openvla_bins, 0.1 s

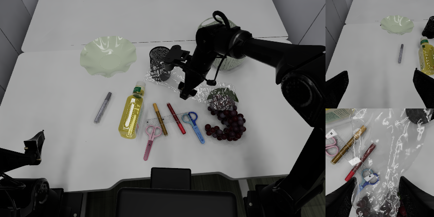R 80 -65 720, -18 45 87, 44 -76 49, 63. L -322 65 495, -3 -42 91, 100 -2 3, 100. Camera 697, 1 -54 -84

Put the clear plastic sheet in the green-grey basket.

128 128 128 128 128 128 59 128 128 128 128 128 128 255
